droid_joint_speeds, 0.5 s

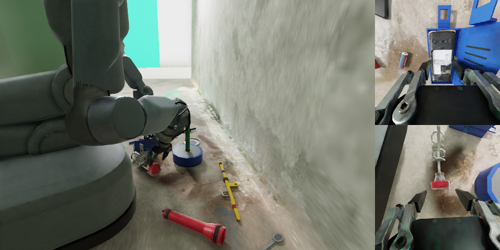R joints -72 66 -6 100 -45 -14 -67, 185 -15 78, -10 42 -90, 97 25 0, 73. L joints 15 -36 80 -93 -111 25 -36, 247 280 30, -3 1 -100, -17 -98 -1, 52. Camera -104 -749 558, 49 79 -36, 85 -52 0

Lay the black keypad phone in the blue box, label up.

[0.00, 0.00, 0.00, 0.00, 0.00, 0.00, 0.00, 0.27, 0.04, -0.01, 0.01, 0.03, 0.08, -0.08, 0.06, 0.89]
